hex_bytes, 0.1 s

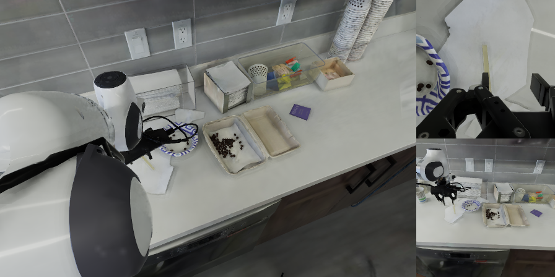R -228 735 472, -3 100 5, -81 0 -59, 55. Camera 998, 0 80 60, 100 0 0

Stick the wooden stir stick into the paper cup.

8147DA8017F481B7C4706
